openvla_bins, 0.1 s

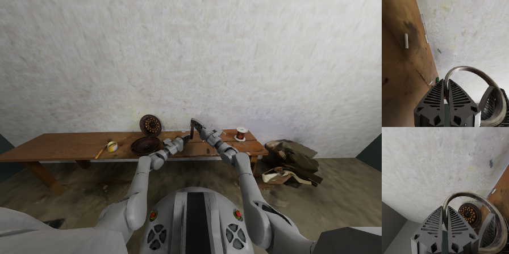R 17 -42 769, -60 -60 53, -8 70 71, 14. L -8 74 858, 62 -37 69, 5 -86 -51, 13. Base. Camera 594, -1 -86 -50

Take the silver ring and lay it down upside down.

127 128 128 127 130 124 1 130 128 128 128 131 124 1 128 128 128
